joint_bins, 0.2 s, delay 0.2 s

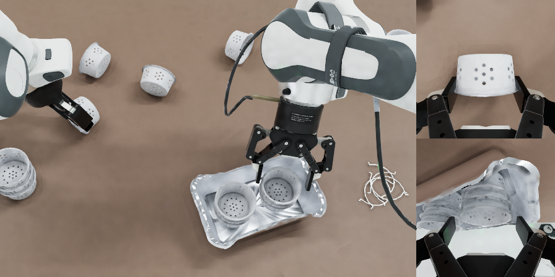R joints 9 12 13 -118 16 95 23, 352 -176 70, -63 7 -77, -9 -100 -2, 88. L joints 24 1 -47 -140 -31 149 44, 486 221 33, 8 -31 -95, -59 -78 21, 68. Camera 2 -2 867, 48 -4 -88, 4 -100 7

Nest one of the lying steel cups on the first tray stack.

127 130 128 139 126 129 112 255 127 121 130 136 119 103 113 79
